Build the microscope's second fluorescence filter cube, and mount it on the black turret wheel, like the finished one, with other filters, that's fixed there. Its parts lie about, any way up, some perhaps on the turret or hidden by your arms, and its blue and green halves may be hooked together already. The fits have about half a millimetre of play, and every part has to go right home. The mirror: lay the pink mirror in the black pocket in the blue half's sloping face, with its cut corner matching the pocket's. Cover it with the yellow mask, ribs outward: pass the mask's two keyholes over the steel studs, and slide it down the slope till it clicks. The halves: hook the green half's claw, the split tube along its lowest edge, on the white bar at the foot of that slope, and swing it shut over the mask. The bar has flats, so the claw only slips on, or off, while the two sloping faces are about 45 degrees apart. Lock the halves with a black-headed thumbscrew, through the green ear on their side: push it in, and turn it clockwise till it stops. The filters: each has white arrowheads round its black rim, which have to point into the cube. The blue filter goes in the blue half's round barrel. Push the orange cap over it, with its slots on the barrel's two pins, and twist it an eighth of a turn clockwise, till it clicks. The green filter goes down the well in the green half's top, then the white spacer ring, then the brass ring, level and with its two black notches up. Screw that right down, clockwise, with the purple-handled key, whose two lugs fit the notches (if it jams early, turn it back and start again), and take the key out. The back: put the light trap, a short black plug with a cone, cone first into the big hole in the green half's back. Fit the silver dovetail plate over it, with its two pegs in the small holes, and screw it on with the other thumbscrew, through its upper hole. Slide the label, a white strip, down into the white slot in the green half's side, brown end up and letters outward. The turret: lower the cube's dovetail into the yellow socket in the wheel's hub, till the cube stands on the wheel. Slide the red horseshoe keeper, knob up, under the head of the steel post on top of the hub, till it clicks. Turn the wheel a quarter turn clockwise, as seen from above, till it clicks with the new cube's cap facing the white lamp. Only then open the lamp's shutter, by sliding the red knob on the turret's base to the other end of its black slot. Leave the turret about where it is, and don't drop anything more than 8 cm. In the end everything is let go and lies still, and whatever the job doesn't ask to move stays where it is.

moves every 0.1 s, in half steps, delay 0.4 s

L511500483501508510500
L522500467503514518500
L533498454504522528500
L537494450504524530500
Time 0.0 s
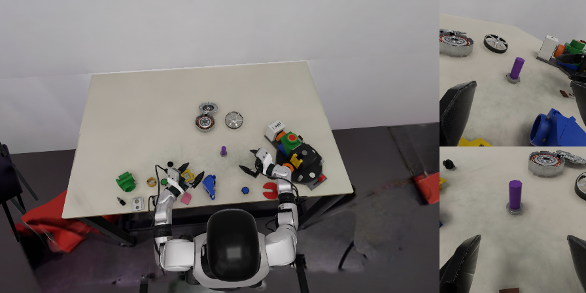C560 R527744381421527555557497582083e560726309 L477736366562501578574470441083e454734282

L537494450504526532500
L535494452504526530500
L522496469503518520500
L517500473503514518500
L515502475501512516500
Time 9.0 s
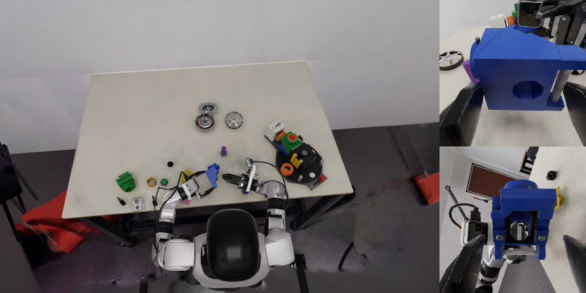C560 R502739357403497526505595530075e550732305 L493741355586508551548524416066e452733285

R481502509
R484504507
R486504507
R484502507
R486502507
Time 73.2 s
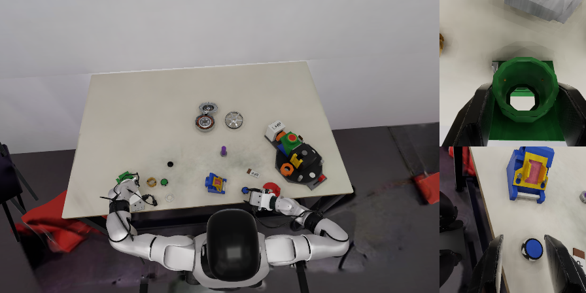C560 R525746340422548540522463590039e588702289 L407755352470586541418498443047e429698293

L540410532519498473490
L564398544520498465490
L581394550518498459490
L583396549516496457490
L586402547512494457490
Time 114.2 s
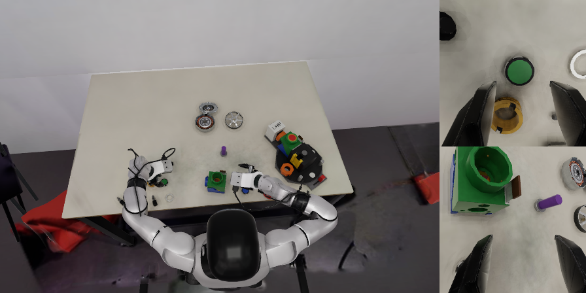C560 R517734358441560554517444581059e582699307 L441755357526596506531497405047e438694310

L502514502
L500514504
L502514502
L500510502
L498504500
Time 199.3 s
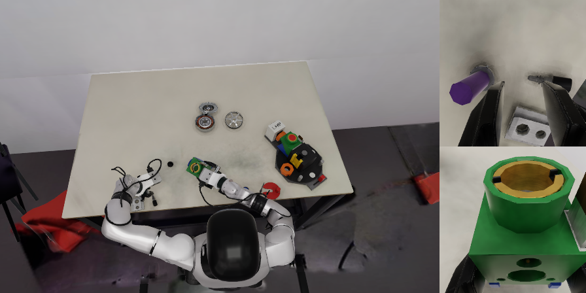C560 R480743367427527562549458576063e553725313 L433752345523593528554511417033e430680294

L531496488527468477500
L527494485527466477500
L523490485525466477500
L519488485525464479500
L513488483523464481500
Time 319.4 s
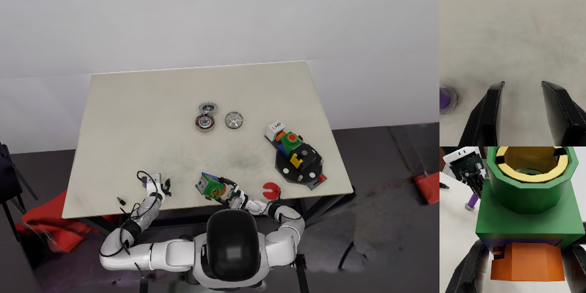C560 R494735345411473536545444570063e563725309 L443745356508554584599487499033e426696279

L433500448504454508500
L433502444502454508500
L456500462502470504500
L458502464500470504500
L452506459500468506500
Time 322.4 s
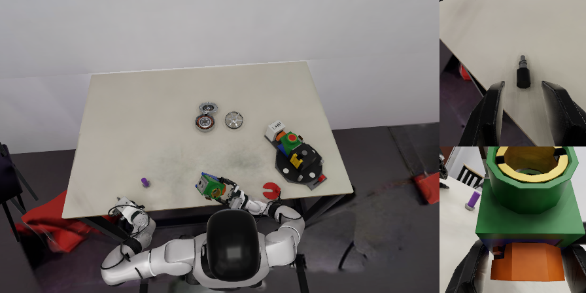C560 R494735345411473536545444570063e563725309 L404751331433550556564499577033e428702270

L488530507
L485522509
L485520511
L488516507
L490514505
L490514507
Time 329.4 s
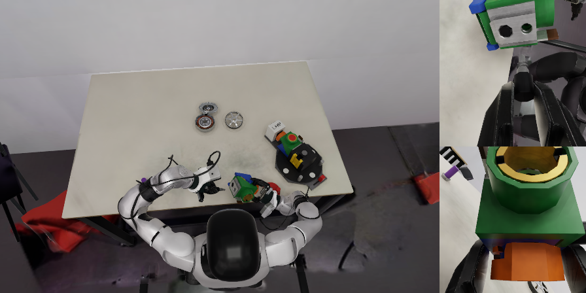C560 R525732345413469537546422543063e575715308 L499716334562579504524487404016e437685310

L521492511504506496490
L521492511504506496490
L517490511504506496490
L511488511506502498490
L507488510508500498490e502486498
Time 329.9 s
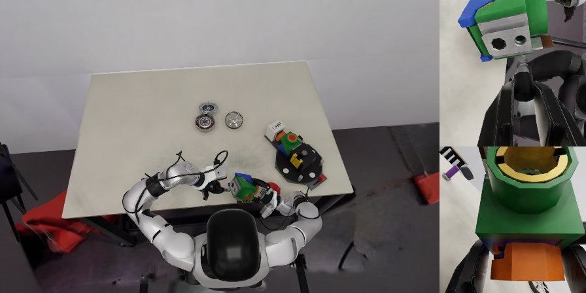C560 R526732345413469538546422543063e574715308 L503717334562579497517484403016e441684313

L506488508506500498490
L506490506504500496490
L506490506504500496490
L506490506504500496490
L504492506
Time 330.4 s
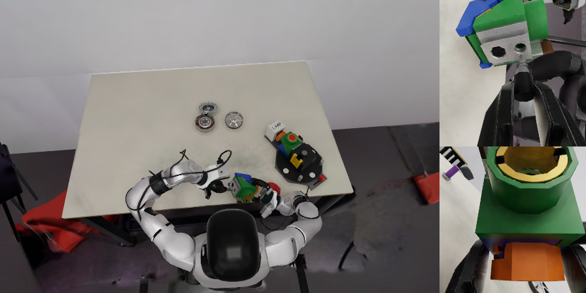C560 R526732345412469537546422543063e574715308 L505717335561579497515484402016e442683315

L502494504
hold
hold
hold
hold
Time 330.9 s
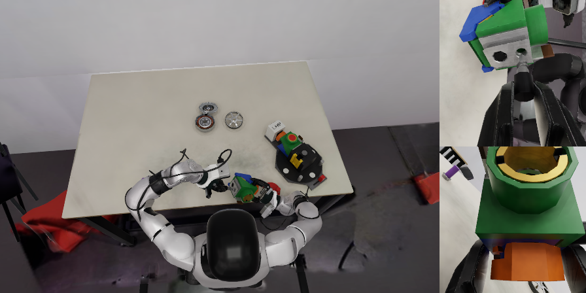C560 R525732345412469537546422543063e574715308 L506716335562578498515485402016e442682314

L502506498502498502490
L502512496504496504490
L504512492502496504490
L505508490
L502506492
L500504494
L500504496
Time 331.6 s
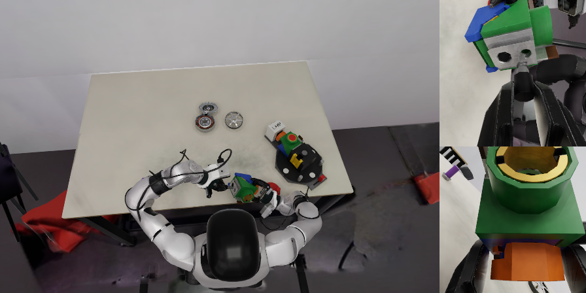C560 R525732345412469537546422543063e574715308 L506716336561579501517488402016e442682314

L500502496
hold
L506504498
L510506499
L512508499
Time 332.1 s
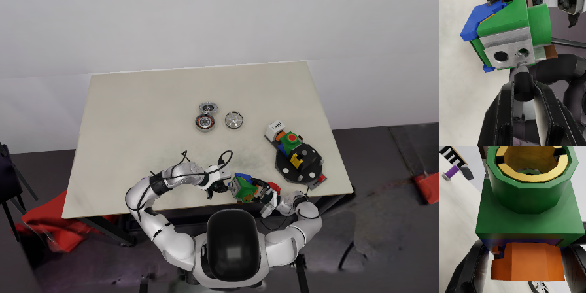C560 R525732345412469537546422543063e574715308 L506717335561579501517487402016e442683315

L510508501
L510508503
L510508503
L510508503
L510508503
L512508503
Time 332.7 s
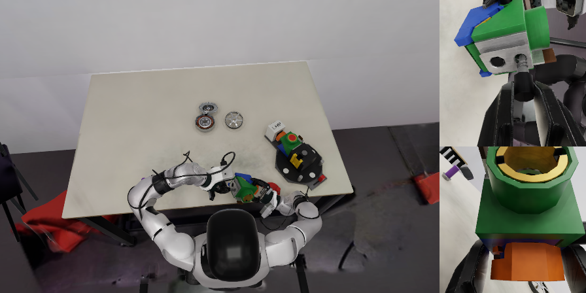C560 R525732345412469537546422543063e574715308 L508718335561579500516488402016e444684316

L512508503
L512508503
L512508501e508494504
L512508503e508494504
L510506503
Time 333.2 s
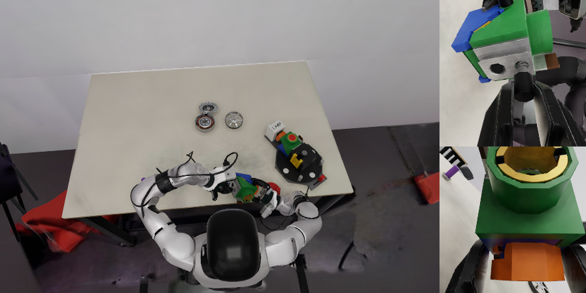C560 R525732345412469537546422543063e574715308 L511720335561579501517488402016e445684317

L508504500
L506502498
R498496500 L506500498
R498496500 L506500498
R498496500 L506500498
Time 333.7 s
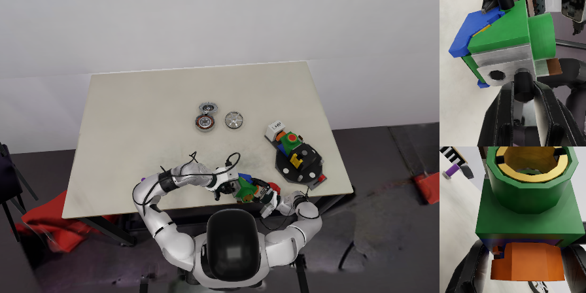C560 R526732345412470538545422542063e574715308 L512721336561580501518487402016e446684318

R498496500 L504500500
R498496500 L504500500
R498496500
R498496500
hold
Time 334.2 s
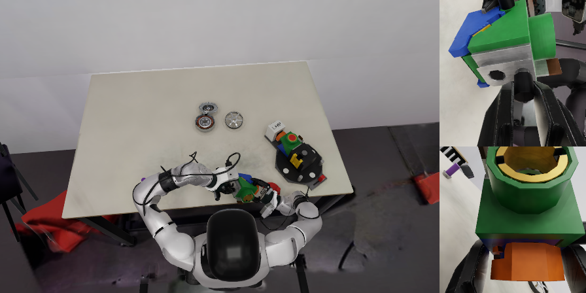C560 R526733345412470538545421543063e574715308 L512721336560580501518487402016e446684318

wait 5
L504500500500500500514
L504500500500500500514
L502500500500500500510
R504504502 L498500502
R504504502 L498500504
R504504502
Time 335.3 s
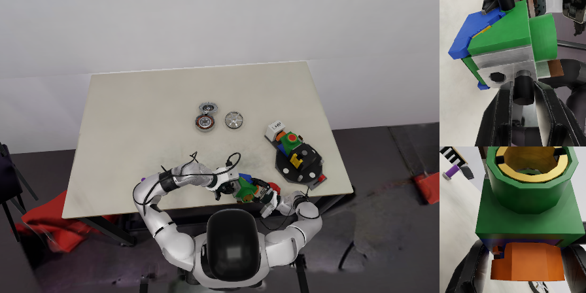C560 R525731344412469537546423544063e574715308 L513721335561579500517487402027e447684318

R504504502 L498500502503498488500
R504504502 L500500500504498472500
L502496500508498462500
L508492500512500459500
L508488500514500459500
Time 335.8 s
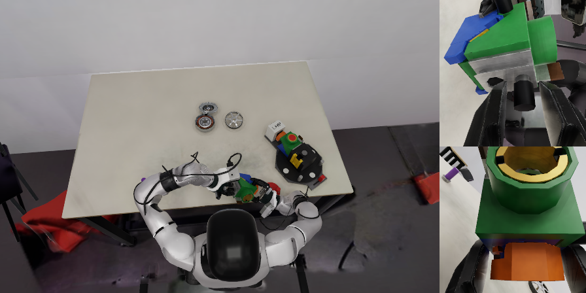C560 R525732345413469537546422543063e574715308 L513722336562578500518486403028e445686317

L508488500514500457500
L506486500512502473500
L506486500509502486500
L504490498504502496500
L502496498
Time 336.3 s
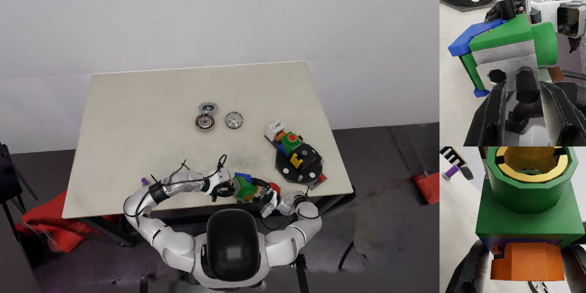C560 R526732345412469537546422543063e574715308 L513723336580560505518484403028e438693311

hold
hold
hold
hold
hold
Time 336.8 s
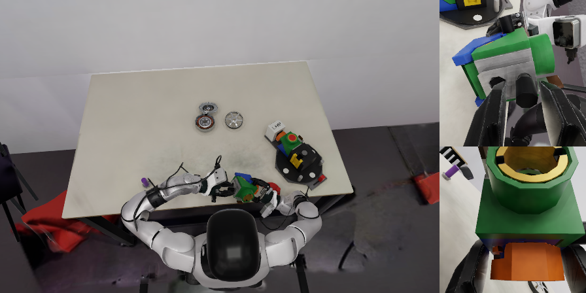C560 R526732345412469537546422543063e574715308 L514721336585552507517486402028e436696308

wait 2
L498500500498498502500
L496498498496496502500
L496498498496496502500
L500496498
L502496500498500500495
L502498500500500500495
L500498500500500500491
L500498500500500500491
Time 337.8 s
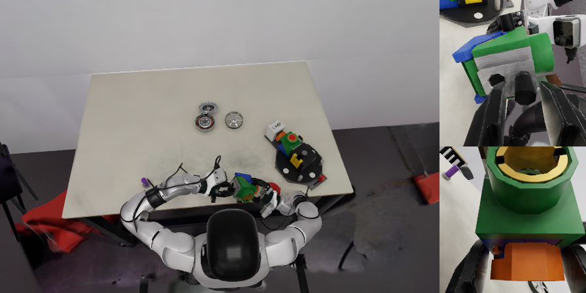C560 R526732345412469537546422543063e574715308 L513721336585553508518485403028e436696307

L500498500500500500491
L500500500500500500492
L500500500500500500493
L500500500500500500495
L500500500500500500495
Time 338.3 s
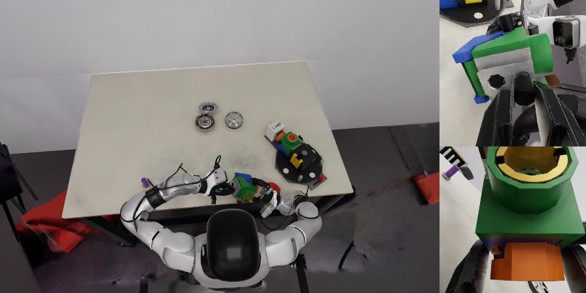C560 R526732345412469537546422543063e574715308 L513721336584553508518485403017e436696308

L504502500500500500506
L508504500
L506504500536522504500
L506504498572546508500
R496500498 L504502498600564511500
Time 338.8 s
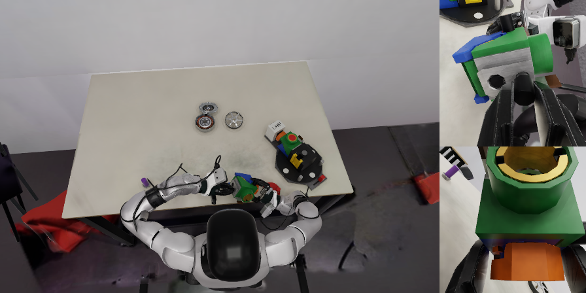C560 R526732345412469537546422543063e574715308 L513721336584553508518485403016e436696307

R496498498 L504502498606568512500
R496498498 L504502496607568514500
R496498498 L504502496607568514500
R496500498 L502504494607570514500
R496500498 L502506494605570514500e508520504
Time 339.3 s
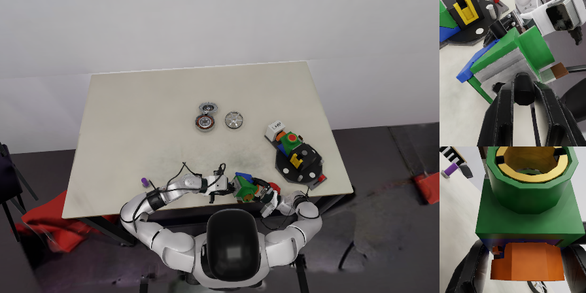C560 R526732345413470538546422542063e574715308 L514721336584554508489531406016e435697307

L502506494603570514500e510520509
L500506496605568514500
L502506494606568512500
L500506496603568514500
L500506496603568514500
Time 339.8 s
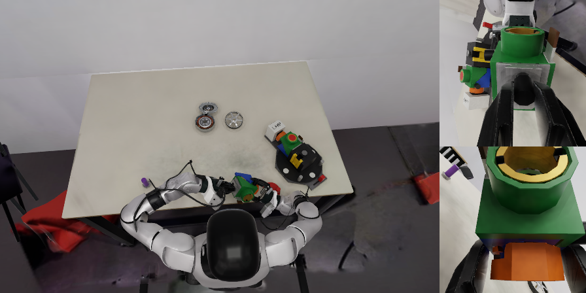C560 R526732345412470538545422543063e574715308 L514721336583555509450581471016e436699307

L500508496603566516500
L500508496603566516500
L498508498605566516500
L498508498605566516500
L498508500605564516500
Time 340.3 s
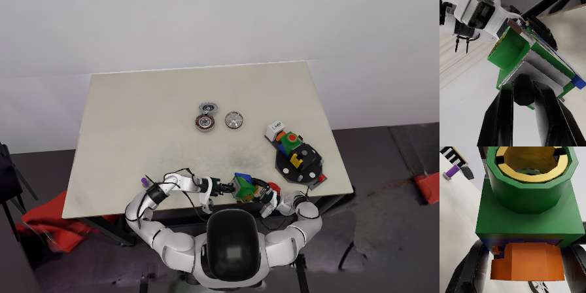C560 R525732345412470537545422543063e574715308 L514721336584553511452564560016e438700309

L498506500607564516500
L500508500607566516500
R500506496 L494518494560542503500
R496512492498496494490 L476526499530520500500e597330515
R479506487498490498490 L454516500516506499500e570382500
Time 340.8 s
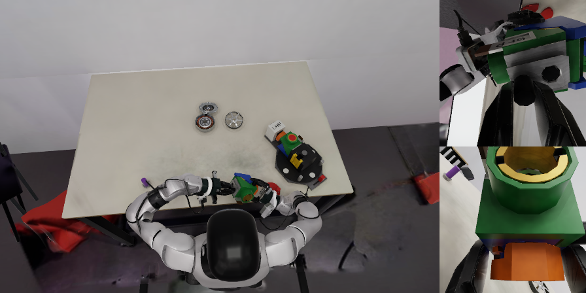C560 R525731345413468538547423542063e574715308 L514720336583555512492491599016e440694309

R477502489500490500490 L454512501
R488502495 L470512506496490496500
L483512511498492500500
R504504500 L487512511500494504500
R504504500 L489512511500496506500
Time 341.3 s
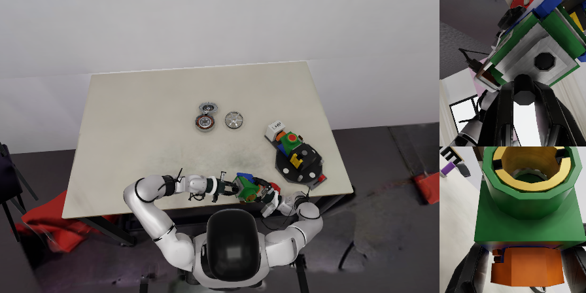C560 R526732345413469539547422543063e575714307 L516720335584554509513463592016e449664312

R504502500 L489512509500496506500
L489510509502496504500
L492506508
L494506508
L494504508
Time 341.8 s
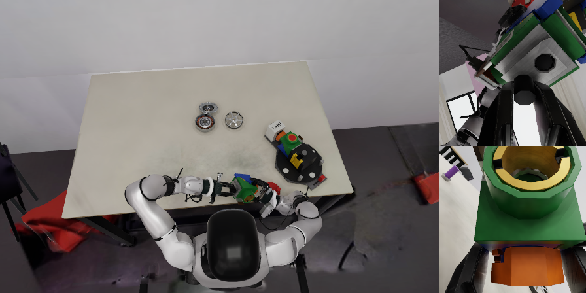C560 R525732345412469537546422543063e574715308 L515721334585552509511464593016e450663312

L496502506
L496502504
L498502504
hold
hold
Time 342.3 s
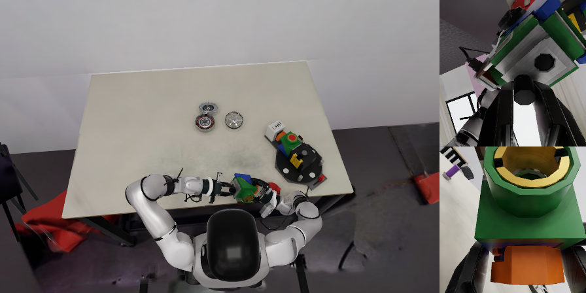C560 R525732345412470537545421543063e575715308 L514721335585552510511464593016e451663312

hold
hold
L500500500498500500514
L500500500498500500513
R496502500 L509492488496504494508
R494504500 L513488483496508494500
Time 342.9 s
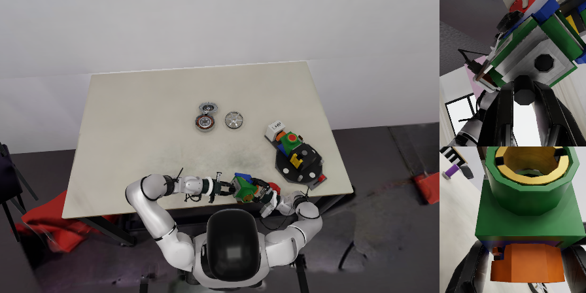C560 R525732345412470538545422542063e575714308 L514721335584552511511464593016e451663312

R494504500 L511492487498506496500
L506496492
L504496496462478494500
L502498498424454492500
L500500500396434488500
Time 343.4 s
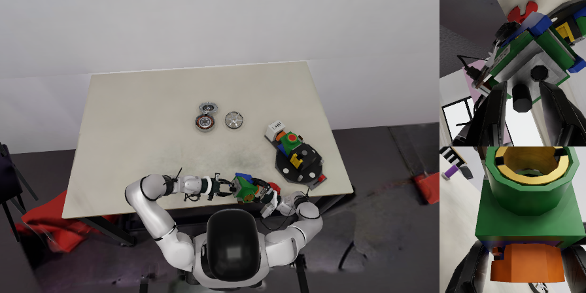C560 R526732345413470538546422543063e575714307 L513722336583554512510464593028e450662312

L500502502390430488500e482504491
L500502498388430488500e478510491
L500500496388430488500
L502500492388434488500
L502498496389432486500
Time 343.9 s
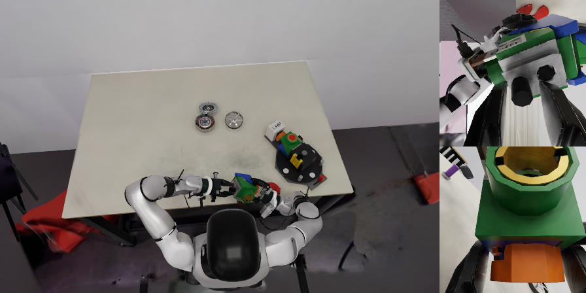C560 R525732345413470538546422543063e575715307 L513722336583554512477513596028e450662312

L502496498389430484500e484522503
L504494498389430484500e478530503
L504492498389432484500
L506492500391434486500
L504492500428454490500
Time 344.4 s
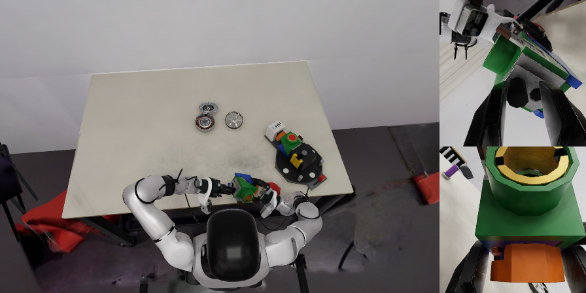C560 R525732345413470538546422543063e575715308 L513722335582556510444576534028e448663311

L502496500464478494500e490512497
L500498500490494497500e488512497
L502496500
L504494500
L502496500
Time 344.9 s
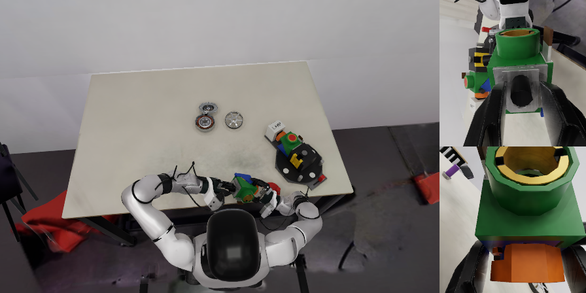C560 R525732345412470538545422543063e575715308 L514722335582556509452578460028e446667312

hold
hold
hold
hold
hold
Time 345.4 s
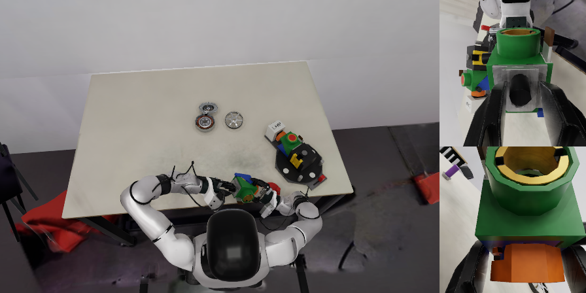C560 R525732345412470538545422543063e575715308 L514721335583555509453578459028e445668311

L498498498
L498498498496500500500
hold
hold
L500500504500498502495
L500500502500500502495
